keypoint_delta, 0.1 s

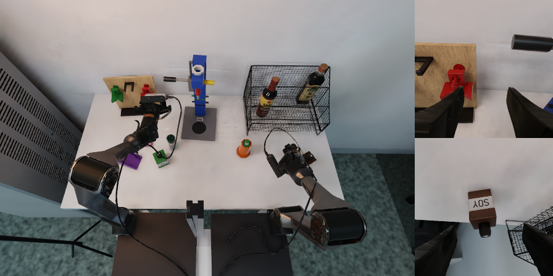R 392 849 335, 51 78 35, -44 -11 89, 80. L -202 752 569, -2 32 95, 100 -1 3, 49. Camera 965, 2 89 46, 100 -2 0

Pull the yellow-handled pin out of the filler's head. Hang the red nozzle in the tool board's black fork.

R491491498492507535473482529 L531486482509489502500491505
